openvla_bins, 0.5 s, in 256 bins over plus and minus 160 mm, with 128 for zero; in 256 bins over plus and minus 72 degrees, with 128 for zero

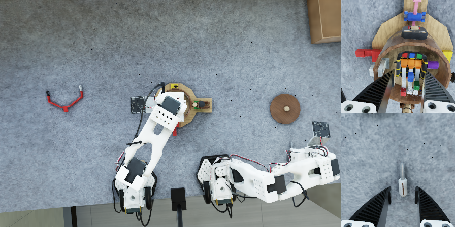R 343 112 665, 1 0 100, 100 7 -1, 23. L 8 -24 623, 3 2 100, -1 -100 2, 29. Camera 696, -1 -1 -100

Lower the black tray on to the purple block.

128 128 128 128 128 128 51 125 129 134 128 128 127 35
